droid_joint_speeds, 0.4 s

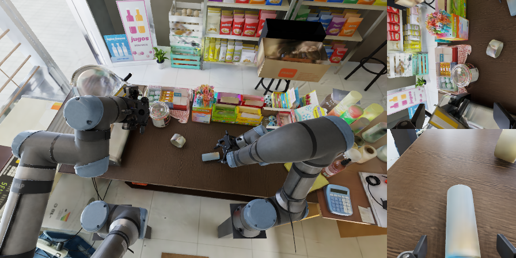R joints -77 -109 -143 -15 135 -85, 350 -202 28, -11 70 -71, 99 16 0, 88. L joints -98 -52 -109 -68 86 90, 334 140 509, 64 -15 -75, -75 10 -66, 88. Camera -120 -49 1085, 53 -2 -85, -1 -100 1

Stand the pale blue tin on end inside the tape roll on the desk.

[0.00, -0.01, 0.00, 0.01, 0.01, -0.01, 0.46, 0.00, 0.00, 0.00, 0.00, 0.00, 0.00, 0.00]
